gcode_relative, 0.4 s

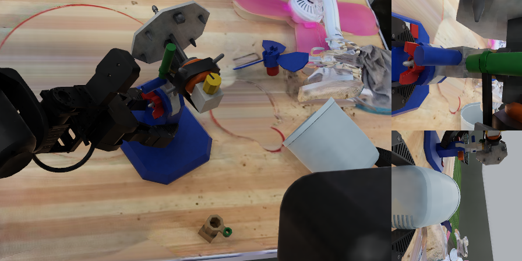R 379 -313 50, 79 61 -7, 61 -79 -3, 95. L 486 7 52, 36 -72 -60, -89 -45 0, 52. Camera 4 201 850, 48 -26 -84, -16 -96 21

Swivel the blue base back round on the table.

T1 G91 G1 X0.0 Y0.0 Z0.0 A0.0 B0.0 C0.0 S84.4
T2 G91 G1 X-4.5 Y34.7 Z0.4 A0.0 B-0.2 C19.3 S37.8
